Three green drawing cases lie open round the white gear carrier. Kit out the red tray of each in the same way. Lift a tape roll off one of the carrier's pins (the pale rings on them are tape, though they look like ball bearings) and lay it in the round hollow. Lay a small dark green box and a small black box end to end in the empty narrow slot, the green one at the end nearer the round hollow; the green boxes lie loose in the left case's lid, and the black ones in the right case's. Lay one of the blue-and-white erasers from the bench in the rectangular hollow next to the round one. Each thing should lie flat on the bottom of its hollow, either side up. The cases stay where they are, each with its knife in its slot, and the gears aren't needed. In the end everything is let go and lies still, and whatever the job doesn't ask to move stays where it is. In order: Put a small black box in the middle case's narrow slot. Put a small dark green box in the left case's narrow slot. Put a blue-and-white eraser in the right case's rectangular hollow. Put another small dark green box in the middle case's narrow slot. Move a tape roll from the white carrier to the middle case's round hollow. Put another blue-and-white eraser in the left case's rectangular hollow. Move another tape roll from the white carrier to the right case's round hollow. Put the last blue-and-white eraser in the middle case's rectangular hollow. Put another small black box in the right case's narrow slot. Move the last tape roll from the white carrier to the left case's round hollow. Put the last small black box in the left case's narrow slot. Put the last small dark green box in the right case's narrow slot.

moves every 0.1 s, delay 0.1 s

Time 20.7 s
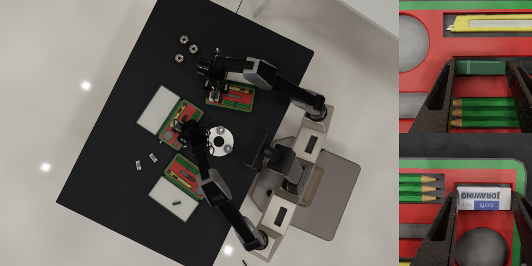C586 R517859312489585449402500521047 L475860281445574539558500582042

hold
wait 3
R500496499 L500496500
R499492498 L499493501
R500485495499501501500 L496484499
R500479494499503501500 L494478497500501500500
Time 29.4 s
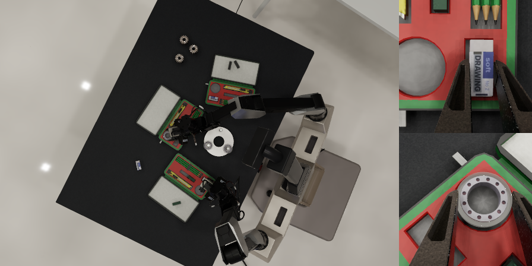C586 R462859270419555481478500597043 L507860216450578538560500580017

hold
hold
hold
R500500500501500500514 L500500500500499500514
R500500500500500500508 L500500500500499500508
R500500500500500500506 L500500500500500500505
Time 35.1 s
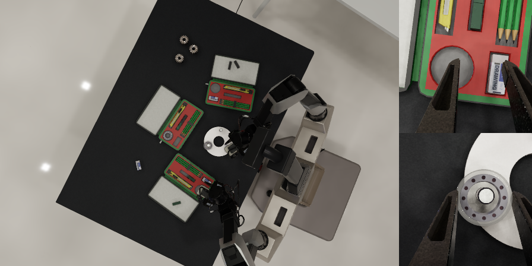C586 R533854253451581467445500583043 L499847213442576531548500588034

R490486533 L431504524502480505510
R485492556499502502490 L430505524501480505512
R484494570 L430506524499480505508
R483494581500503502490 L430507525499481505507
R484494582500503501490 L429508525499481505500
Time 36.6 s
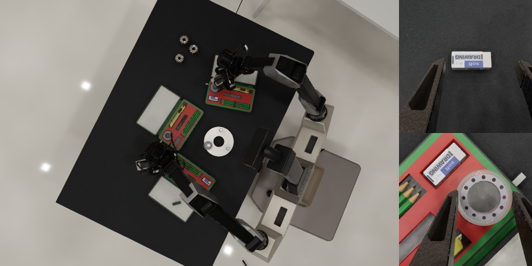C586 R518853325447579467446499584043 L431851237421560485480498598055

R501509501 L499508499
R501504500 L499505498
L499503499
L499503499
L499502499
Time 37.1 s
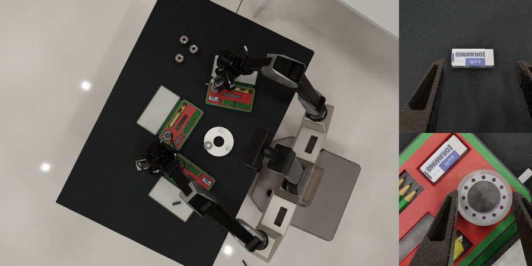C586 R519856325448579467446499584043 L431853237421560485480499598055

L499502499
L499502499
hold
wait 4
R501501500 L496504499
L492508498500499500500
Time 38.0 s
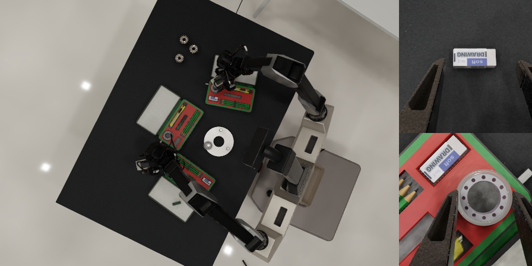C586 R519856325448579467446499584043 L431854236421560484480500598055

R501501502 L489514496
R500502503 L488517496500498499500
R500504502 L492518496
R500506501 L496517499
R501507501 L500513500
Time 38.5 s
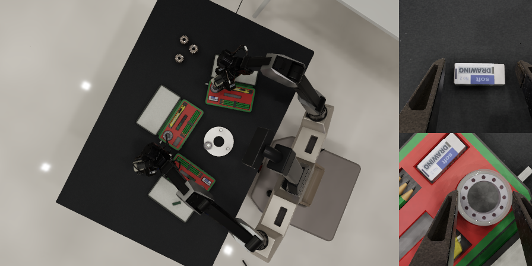C586 R519857325448579467446499584043 L426860235422560482478500598055

R501508501 L501508501
R501507500 L501504500500500499496
R501506500 L501503500
R501503500 L500501500500500500460
L500499500501500500460
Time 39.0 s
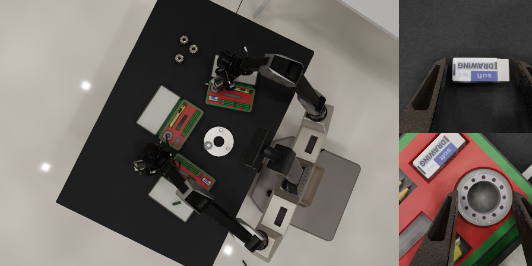C586 R519860325448579467446499584043 L426863235422560482478501598047

L500499500501500500460
L500499500500500500460
L500500500500500500460
hold
R500500500500500500514 L499496500
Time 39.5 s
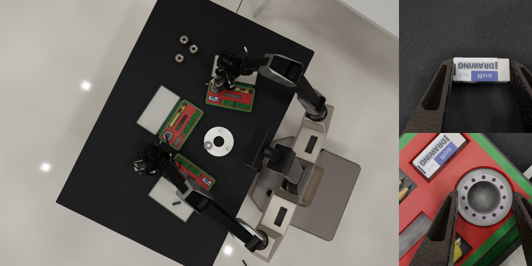C586 R519860325448579467446499584043 L426863235422560482478500598042

R500501500500500500508 L498493500
R499497500500500500506 L498487500
R498493499 L498482500
R498485500500501500500 L503478503501502500490
R498479501500502501500 L507475507501505501490
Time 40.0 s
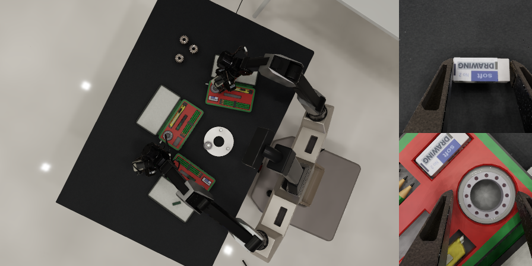C586 R520860325449579467446501584051 L426859234423561482478501598042

R503474506501511502494 L520473515501511501490
R508474510501519502494 L533475522501515501490
R517479514501530502488 L547479529502521500490
R523484519501538501491 L554482534502525500490
R528489520501542501487 L559487535502527500490
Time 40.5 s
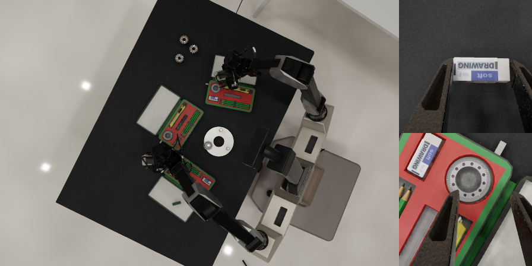C586 R524852331441580487480501598040 L440852244421561502504501600042

R528491521501544502491 L561491536502528500490
R529494520501544502491 L557495532501525500490
R529495520501544501495 L553496530501523500490
R527496519501542501500 L540497523501518500490
R525496518501539501500 L530499517501513500490
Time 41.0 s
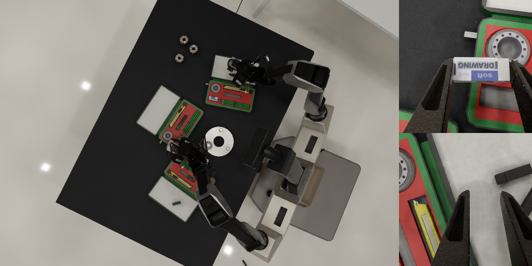C586 R538850344451579537559500580025 L467850260430561537547500588042

R520500514500531500500 L516504509501508500490
R514501510500523500500 L508509504501504500490
R506504507500513501500 L503513500
R502510503500505500500 L501515499
R502510503 L501515499
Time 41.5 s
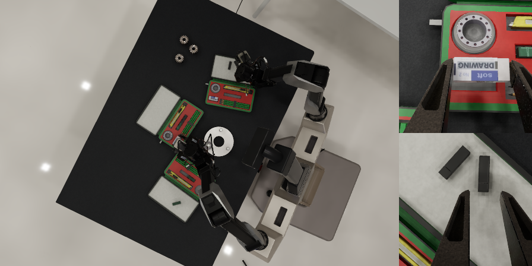C586 R547851349470579554588501548025 L472852264433559545555498583042

R502508503 L500512499
R502505502 L500506500
R501502500 L500504499
R500501500 L501502500
hold
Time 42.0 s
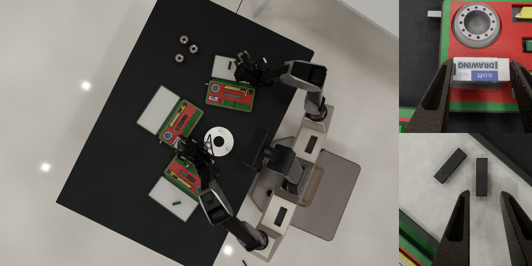C586 R547853351471578555589500546025 L472855263434560545555499583042

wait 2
R499505503 L500500500499500499490
R497510506 L500498500
R496515510 L499498500498499497490
R494517512 L499498500498499497490
R497516509 L499501501499500498490
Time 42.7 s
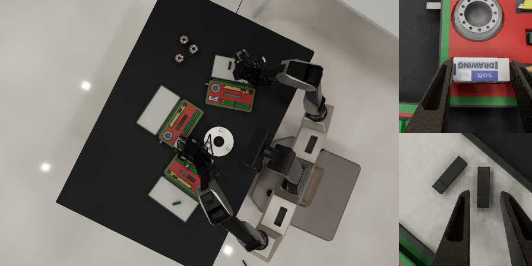C586 R546857353471578555589501546025 L473857263436563543556500583042

R500516504 L499505500499500498490
R501511501 L499507500
R502509500 L499508500
R501505500500500499494 L500507500
R500503500500500499494 L499505500
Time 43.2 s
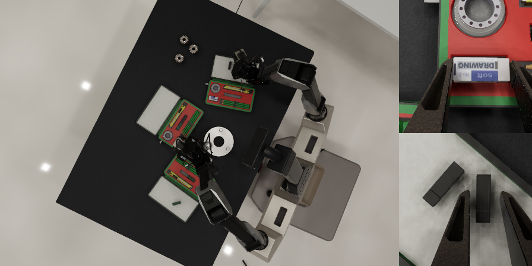C586 R545862355471578555589501546024 L473859263437565542556501583042

R500501500500500500477 L500503500
R500499500500500500480
R500499500500500500491
R500499500500500500491
R500499500500500500491
hold
R499495501 L500500500500500500514
R499491502 L499500499500500500508
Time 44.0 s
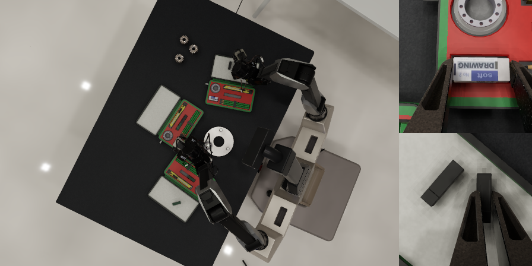C586 R546862355472579554589500546010 L473860263437565542556500583043

R499483500 L499496500500500500506
R497475499500498501491 L498492501
R496470484501489502491 L501483501500502500500
R496470470501480503491 L505475501500504500500
R497477447499468503491 L523470498500512498500
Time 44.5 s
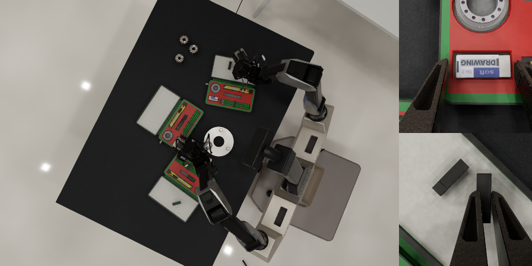C586 R545854352468579552583498555010 L473859262439567541557501582050

R499485433499460502491 L542469495499521496500
R501491430499459502491 L562478488495529495506
R502495434499461502491 L571484484494533494506
R502501454499473501491 L566490485494530495505
R501506471499483501491 L555492487495525497500
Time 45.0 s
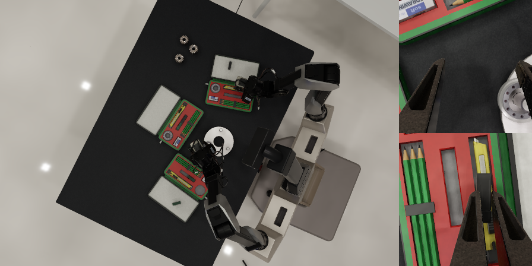C586 R544850321442579519531499595010 L499851258467576557587500550056

R500513487500492501491 L534497492497516498500
R501519494 L517502495499508499500
R503520498 L504504497
R503517499 L500505498
R502510500 L498503499
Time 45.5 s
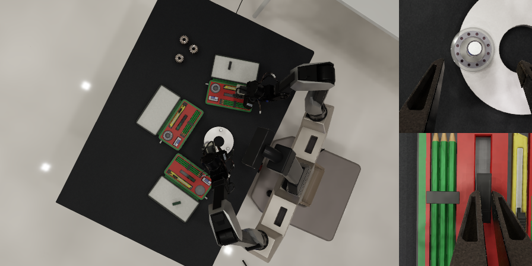C586 R543855315438578513521500598010 L512852255482579559595499531057

R502505499
R501502499
hold
hold
R501501500 L498504503
R501499500 L496509507
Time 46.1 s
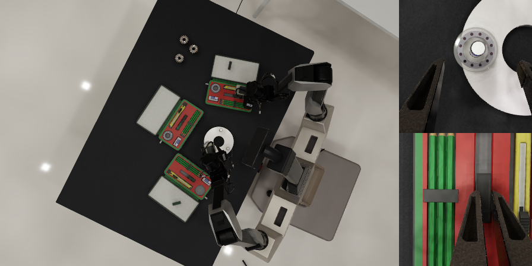C586 R544857315439578513520500598010 L511852255481578559595499531057

R501501500 L495514510
R501502500 L495517512
R501504500 L497517508
R501505500 L500517504
R501507500 L501512501
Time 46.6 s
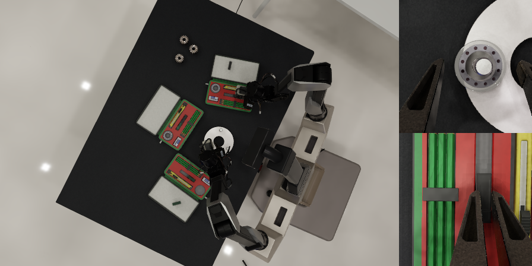C586 R544857315439578513520500598010 L509858258481578560595499531057

R501508501 L502510499
R501507501 L501506500499500500495
R501505500 L501503500499500500495
R501503500 L500501500500500500460
L500499501500500500460
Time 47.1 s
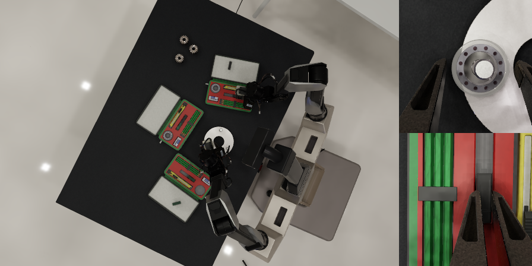C586 R544860315439578513520500598010 L510861259481578559595499531048

L500499500500500500460
L500499500500500500460
L500499500500500500460
hold
R500500500500500500514 L499495502
R500500500500500500508 L499492502
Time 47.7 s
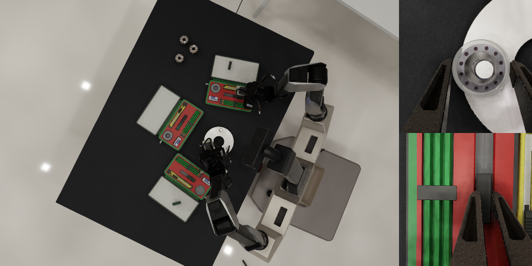C586 R544860315439578513520500598011 L510861258481579559595499531043

R499497500 L499484503
R498495500 L498477503
R497489501 L498472502
R497484502 L497472499
R495478509500501504505 L495479484
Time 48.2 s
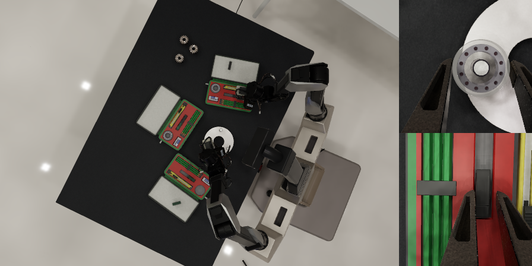C586 R545860315441580512520500598018 L510855258482580558595500530043

R495475516501501506505 L493485471502501501490
R495477531502501509517 L489492446501502500490
R494479541503502513514 L485495430500502500490
R496486552504503515519 L482494420500501501490
R498493555503502514513 L482493418501501502490
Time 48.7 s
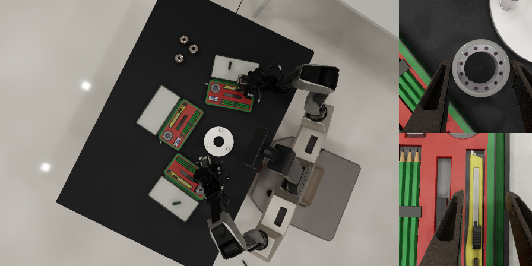C586 R542850328430570514520501598038 L506852237487580559597498525043

R500500553503503511511 L483493425501500502490
R500505548503503509505 L485495433500499502490
R500510535502502507500 L489500455
R501514525500502504500 L494506472
R501516510 L500512489
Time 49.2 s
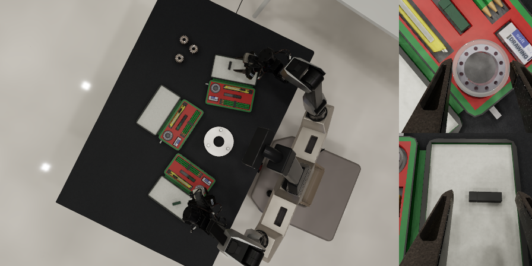C586 R541848351417553519522499598051 L499850208486578561597500522043

R501515504 L501517496
R500512499 L503517500
R499509498 L503515500
R499505498 L503508500
R499502498 L502504499
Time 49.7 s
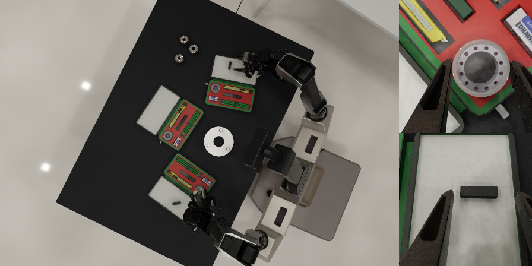C586 R541853352417553519522500597051 L498856206485578561597501523043

L501502499
hold
hold
hold
hold
hold
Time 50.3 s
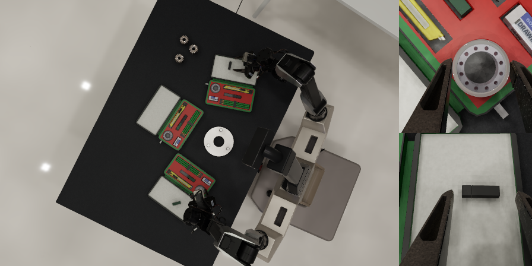C586 R541853352418553519522500597051 L499856206486578561597500523043

hold
R496505501 L501499501
R492509503501500501500
R489514503 L501500501
R487518503 L502502500
R491517502 L502504500
R496516501 L502506500
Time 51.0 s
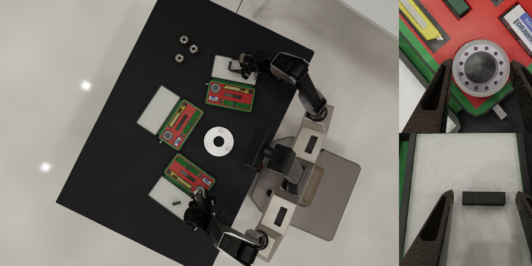C586 R538858353417553520523500597051 L499857206486578561597500523043

R499513501 L501508500
R500510500 L501509500
R500505500499500499495 L501507500
R500502500499500499495 L501506500
R499500501500500500460 L500503500
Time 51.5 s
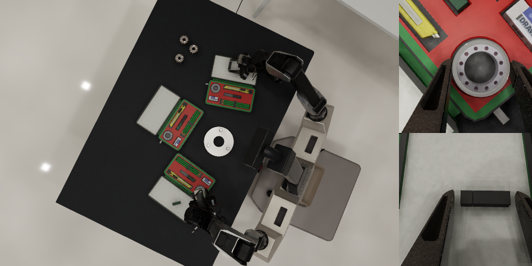C586 R537862353417553519523500597048 L499860206486578561597500523043

R499498501500500500460
R499499501500500500464
R500499500500500500464
R500499500500500500464
R499499501
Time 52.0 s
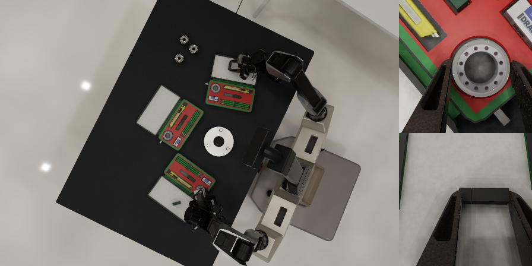C586 R537862353418554519523500597037 L499860206486578561597500523043

R499495501 L500500500500501500514
R498491501 L500500500500501500508
R496482499 L499498501500500500506
R495473498 L499496502
R490468486502495502490 L499491502
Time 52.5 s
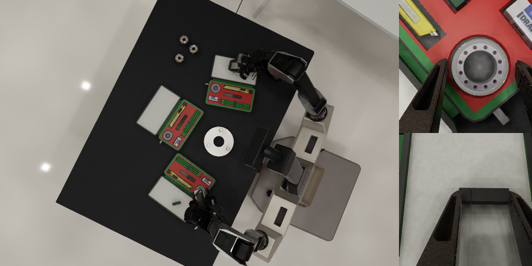C586 R537860352419556518523501597037 L500861206487579560597499523051

R485467474502492503490 L498487503
R477474452502487503490 L494482500502500502500
R472481437502484502490 L491480498503500502500
R469489426500481502490 L483480490505500503500
R467493424500480502490 L477480485507500504500
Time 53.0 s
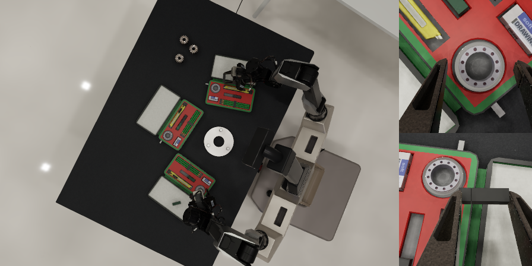C586 R527850331416554503504500600037 L499855206488577562597497522051

R467497423499480501490 L468485476508498504500
R468500422499480500490 L463490472510498504500
R468502422500480500490 L460497468510497503500
R467503422500480500490 L462502467510498502500
R467504422500480499490 L467505471508498501500
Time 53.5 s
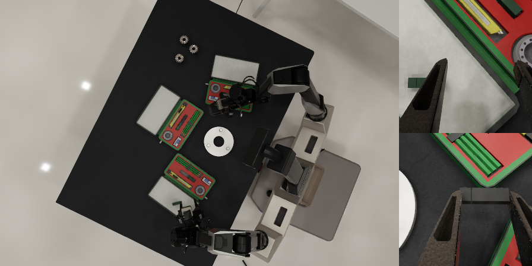C586 R511848293419553474469500595037 L483848195483563575598501522051

R467505421500480499490 L471508474507498500500
R467505421500480500490 L480509483505499500500
R467506420500480500490 L487511488503498500500
R468507420500481499490 L495510496
R468507419500480499490 L498510499
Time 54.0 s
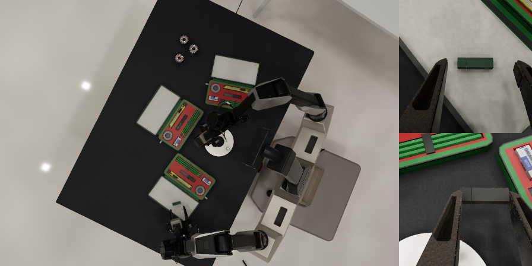C586 R495847255432553449439499579037 L473851187480556581597500523051

R471508426500482499490 L501508501
R474510433500484499490 L502506501
R482515451500488499490 L502503500
R488520465500492499490
R494527482500496499490
